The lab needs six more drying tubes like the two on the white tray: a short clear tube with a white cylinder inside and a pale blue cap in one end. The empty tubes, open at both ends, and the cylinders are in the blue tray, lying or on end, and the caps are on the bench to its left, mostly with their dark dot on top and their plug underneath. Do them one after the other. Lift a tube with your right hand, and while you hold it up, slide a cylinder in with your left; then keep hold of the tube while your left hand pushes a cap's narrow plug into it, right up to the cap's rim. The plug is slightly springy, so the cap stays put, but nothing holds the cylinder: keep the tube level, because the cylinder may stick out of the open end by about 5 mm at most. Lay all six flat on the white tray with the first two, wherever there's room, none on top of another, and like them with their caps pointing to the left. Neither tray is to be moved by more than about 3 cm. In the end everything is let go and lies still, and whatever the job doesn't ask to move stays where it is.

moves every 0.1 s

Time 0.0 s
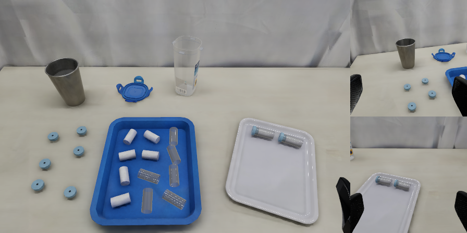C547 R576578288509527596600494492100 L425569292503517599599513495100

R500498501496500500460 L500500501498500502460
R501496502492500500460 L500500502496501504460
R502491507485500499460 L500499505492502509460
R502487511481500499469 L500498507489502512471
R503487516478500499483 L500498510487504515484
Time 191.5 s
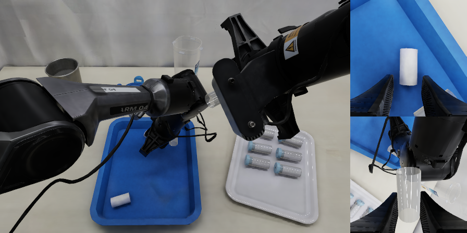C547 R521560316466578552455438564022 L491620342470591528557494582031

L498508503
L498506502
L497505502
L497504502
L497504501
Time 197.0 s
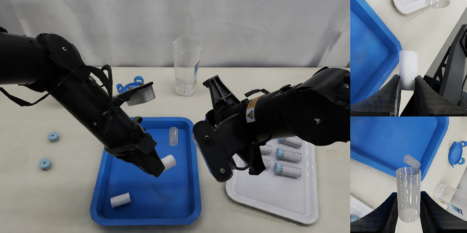C547 R518584317465579549455439565022 L494587299560576474552439441014

R501507497 L517484504505504490500
R501507497 L515487505503502493500
R501506497 L514491506502501495500
R501504498 L514494505501501496500
L514495504500501497500
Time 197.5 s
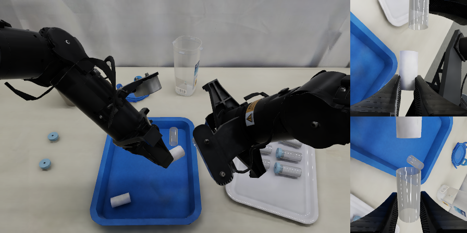C547 R518586317465580548454441566022 L498585302564573476548438437014

L514495504500501497500
L514495504
L513495503
L510495502
L508495500
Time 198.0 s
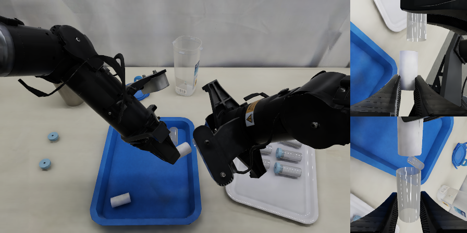C547 R518586316465581548453441566022 L501585303564573476547439437014

L507495499
L506495499
L506495499
L506495499
L505496499
L504497499
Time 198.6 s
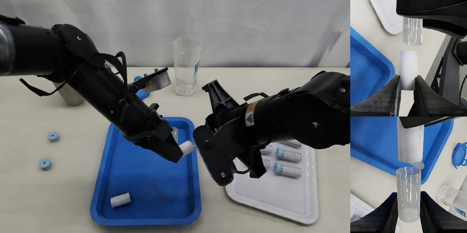C547 R518586316465581548453441566022 L502584303565572476546438437014

L502499499
hold
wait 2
R499500501
R498500502
R498500502
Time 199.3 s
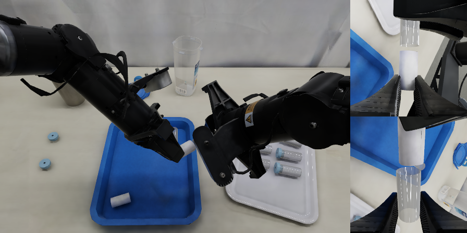C547 R518587316466581548453441566022 L502583303565572476546437437014

R497499501
R496498500
R495497500
R495497499
R494497499
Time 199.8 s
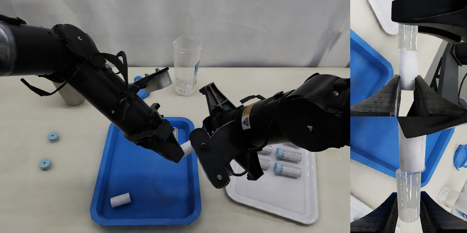C547 R517587316466581548453441566022 L502583303565572476546437437014

R494497499
R494497498
R494497499 L502500501
R495497499 L504500503
R495497499 L506500504500499500500
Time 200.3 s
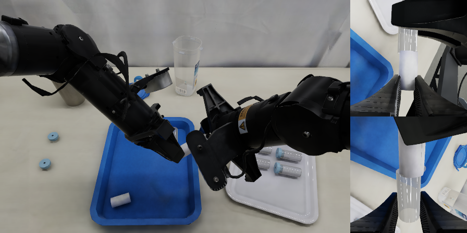C547 R516587315467581548453441566022 L503584303565572475546437438014

R496496500 L508499505
R495496499 L508499506
R496496500 L509498507
R497497500 L509497508
R499497501 L508498507
